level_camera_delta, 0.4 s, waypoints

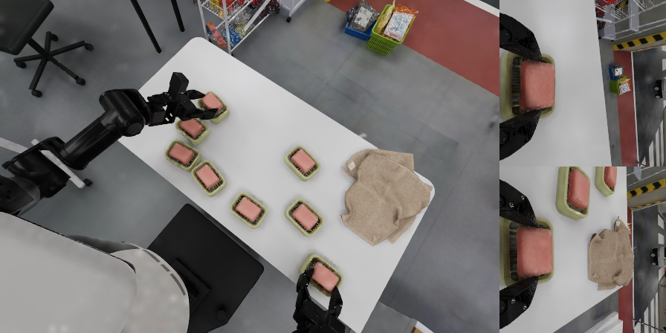R 231 790 -131, 49 62 62, 78 0 -62, 79. L -155 787 499, 60 61 52, 66 0 -75, 78. Camera 839, -1 96 29, 100 1 0

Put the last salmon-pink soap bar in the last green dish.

R500511500500500500514 L500512498500498500514
